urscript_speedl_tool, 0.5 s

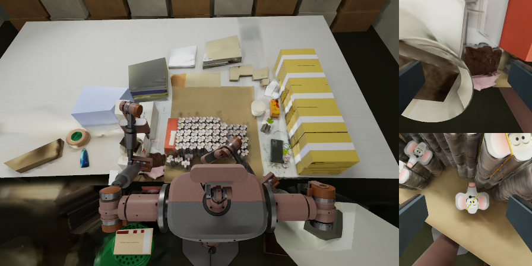R 24 1154 510, -27 90 34, 85 6 52, 73. L -371 1072 603, 2 100 -1, 100 -2 1, 78. Camera 1281, -2 86 50, 100 2 0

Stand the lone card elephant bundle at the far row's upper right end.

speedl(in_tool([-0.023, 0.003, 0.111, 0.00, 0.00, 0.00]), a=5) # right
rq_move(17) # right
speedl(in_tool([0.000, 0.000, 0.000, 0.00, 0.00, 0.00]), a=5) # left
rq_move(0) # left
